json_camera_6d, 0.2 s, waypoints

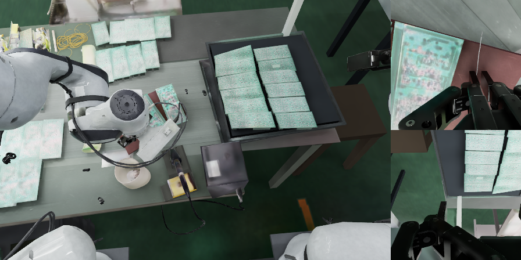R 360 -134 558, -1 -8 100, -100 9 0, 88. L -193 12 895, -15 19 97, -62 74 -25, 11. Camera 850, 0 -44 -90
{"right": {"position": [0.360, -0.134, 0.558], "rotation": [0.088, 0.993, 0.079, -0.996, 0.088, -0.003], "gripper": 0.088}, "left": {"position": [-0.193, 0.012, 0.895], "rotation": [0.766, 0.643, -0.010, -0.625, 0.741, -0.246], "gripper": 0.011}}

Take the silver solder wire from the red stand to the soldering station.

{"right": {"position": [0.360, -0.134, 0.558], "rotation": [0.088, 0.993, 0.079, -0.996, 0.088, -0.003], "gripper": 0.088}, "left": {"position": [-0.193, 0.013, 0.900], "rotation": [0.765, 0.644, -0.012, -0.627, 0.741, -0.239], "gripper": 0.011}}
